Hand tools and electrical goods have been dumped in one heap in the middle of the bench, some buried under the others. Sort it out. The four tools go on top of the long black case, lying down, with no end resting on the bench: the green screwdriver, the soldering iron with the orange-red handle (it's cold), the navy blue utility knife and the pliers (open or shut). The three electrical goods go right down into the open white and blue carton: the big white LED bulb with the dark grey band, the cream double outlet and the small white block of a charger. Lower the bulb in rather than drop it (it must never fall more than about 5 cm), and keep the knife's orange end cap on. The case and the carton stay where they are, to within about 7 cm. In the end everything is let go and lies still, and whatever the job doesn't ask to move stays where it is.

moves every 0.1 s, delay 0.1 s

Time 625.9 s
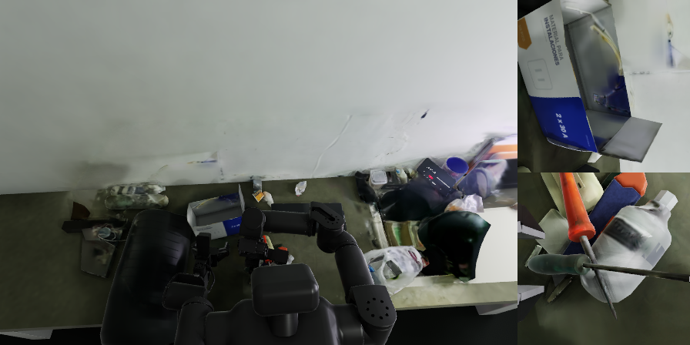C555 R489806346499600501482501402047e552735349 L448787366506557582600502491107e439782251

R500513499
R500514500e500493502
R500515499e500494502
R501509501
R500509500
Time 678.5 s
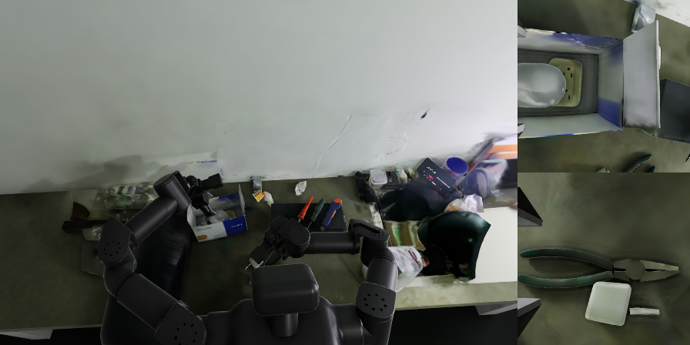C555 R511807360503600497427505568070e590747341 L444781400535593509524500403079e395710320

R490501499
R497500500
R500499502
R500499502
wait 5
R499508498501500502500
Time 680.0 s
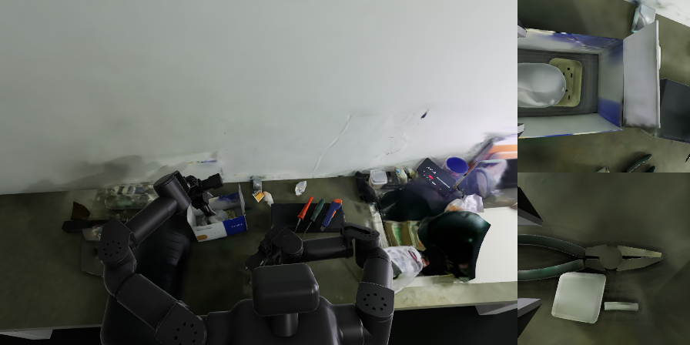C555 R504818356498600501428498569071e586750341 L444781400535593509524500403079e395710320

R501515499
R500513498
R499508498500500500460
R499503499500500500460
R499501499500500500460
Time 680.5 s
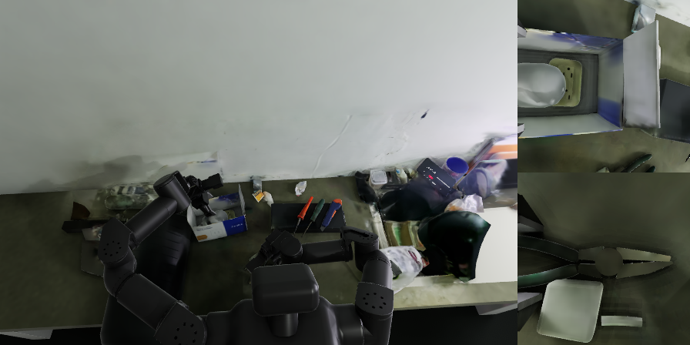C555 R504824356498600501428498570056e586753339 L444781400535593509524500403079e395710320

R500501500500500500460
R500501500500500500460
R499501500500500500460
R499494500
R500487500
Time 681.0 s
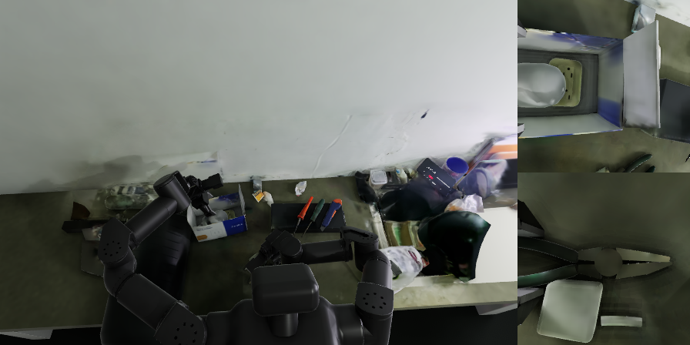C555 R505823356499600500428499570052e586752339 L444781400535593509524500403079e395710320

R499476500
R498469501
R498470502
R498475502
R499486501
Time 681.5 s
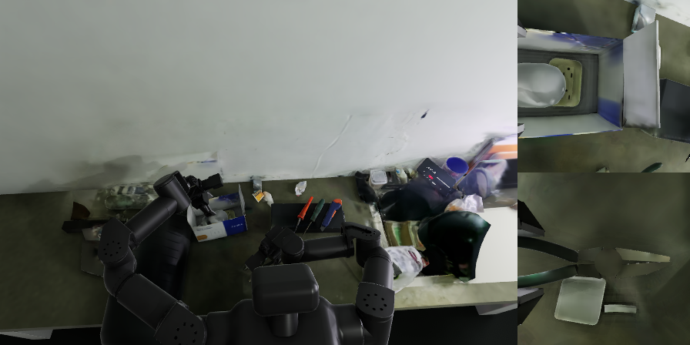C555 R505813355499600500428499570052e586749341 L444781400535593509524500403079e395710320

R498493501
R499497500e500495503
R499498500
R499498501
hold
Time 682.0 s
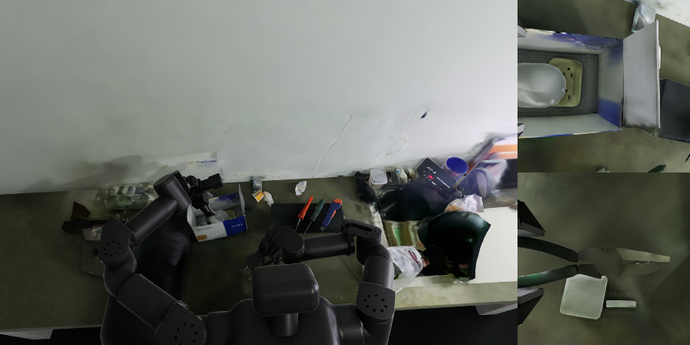C555 R505811356499600500429499570052e587746342 L444781400535593509524500403079e395710320

hold
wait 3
R504494509500499500490
R508488518500497500490
R516481539501496500490
R520478550501494500490
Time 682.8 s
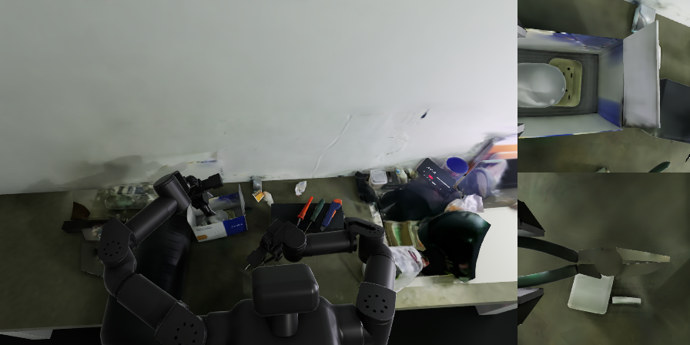C555 R506807360498600500425499566052e588744343 L444781400535593509524500403079e395710320

R525480562503494501490
R526484565502493501490
R529491567502494500490
R528495568502494500490
R527500563501494500490
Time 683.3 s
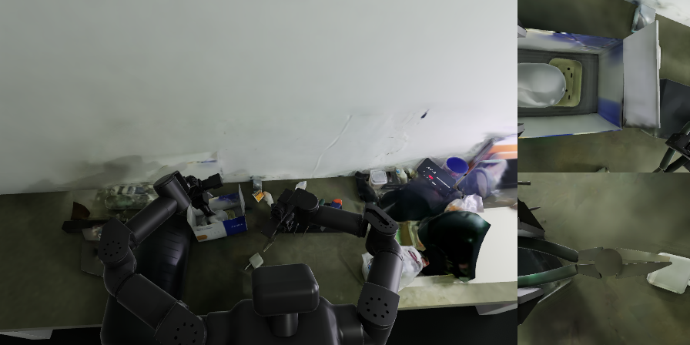C555 R516801389497600501416497554052e592734346 L444781400535593509524500403079e395710320

R525503559501495500490
R517513538
R509522518500500500490
R503523503
R503519500e494513497
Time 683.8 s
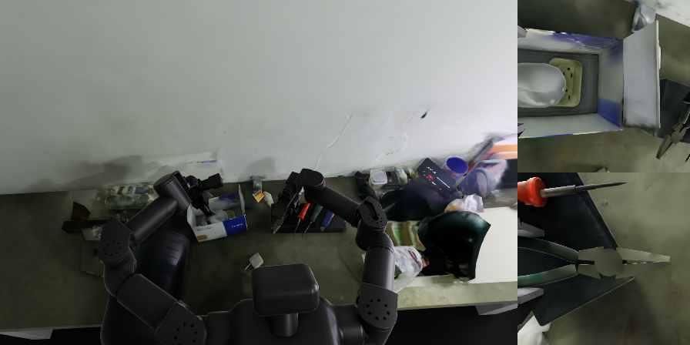C555 R523806409496600503412495548052e585732349 L444781400535593509524500403079e395710320

R502510500500500499514e497509498
R500505499499501500514
R500501500500501500512
hold
hold
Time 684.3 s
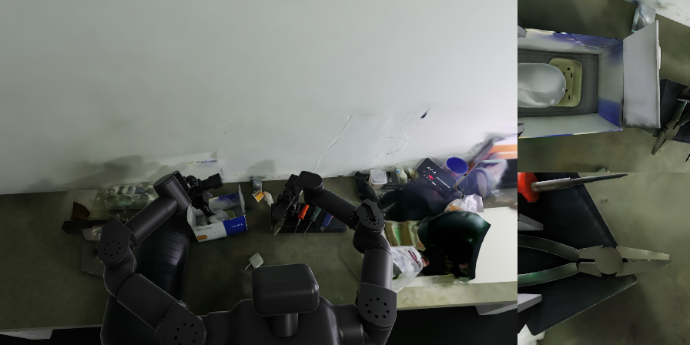C555 R523809409496600503412495548064e583735349 L444781400535593509524500403079e395710320

R503501500
R502501500
R502501500
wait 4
R500493500 L503500493500507501500
R500486500 L506500487500514502500
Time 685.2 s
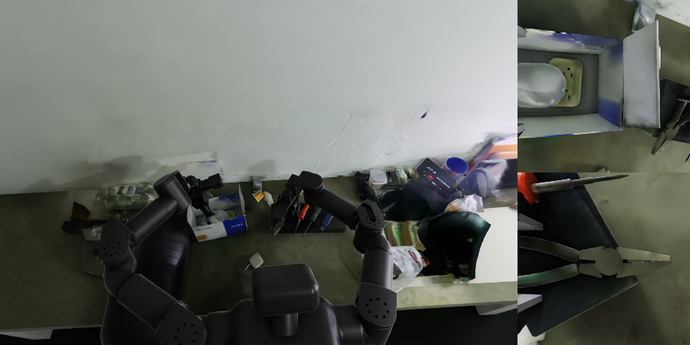C555 R524809409497600502413496549064e584734349 L444781400534594508522500403079e395710320

R498475501 L510501477500524503500
R498468501 L512501469500532504500
R498470501 L513501464500537505500
R498476501 L514501463501538505500
R498487501 L515502464502538505494
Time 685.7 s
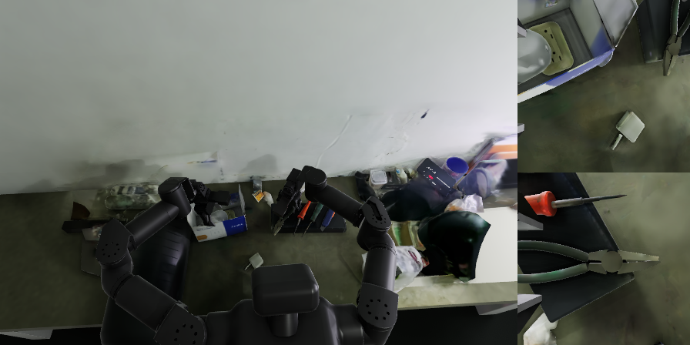C555 R524798408497600502413496549064e586731349 L450781386528596492471500404079e394709319

R498494501 L516502464503539505494
R499497500 L518505467503540504494
R499498500 L521508470503540503500
R498498500 L523514475504539503500
R498498500 L524517477504539503500
